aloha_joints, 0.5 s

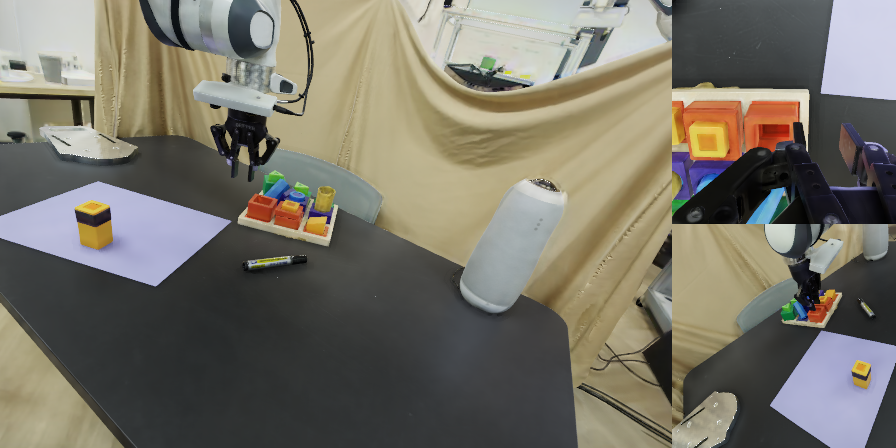R joints 10 34 6 -101 -7 138 -8, 642 181 118, 2 -2 -100, -48 87 -3, 32. Camera 174 -325 372, 79 44 -43, 56 -79 23
[0.180, 0.599, 0.111, -1.768, -0.123, 2.400, -0.145, 0.36]

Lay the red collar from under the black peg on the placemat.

[0.158, 0.781, 0.124, -1.564, -0.116, 2.357, -0.214, 0.36]
